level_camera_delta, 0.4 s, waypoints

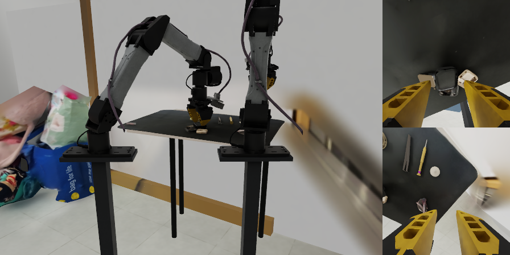R 277 151 1129, 7 97 23, 97 -12 23, 33. L 32 275 1093, 0 100 0, 43 0 -90, 58. Camera 312, 0 27 96, 100 0 0

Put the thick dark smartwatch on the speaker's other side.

R500500500500500500501 L499513499499500503499
